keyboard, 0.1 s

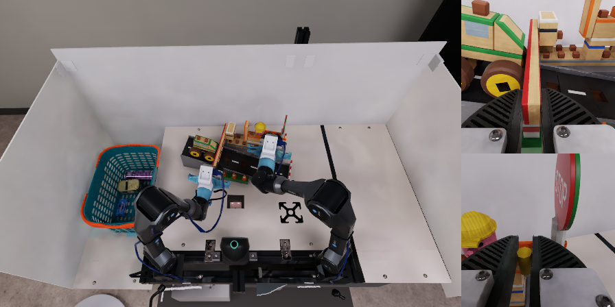R 152 831 638, 24 18 95, 97 -1 -25, 14. L -82 918 558, 22 26 94, 97 1 -23, 16. Camera 1006, -2 83 56, 100 2 0

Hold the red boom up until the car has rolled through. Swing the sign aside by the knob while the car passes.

R> d3 f1 s5 q2 x4 L> x3
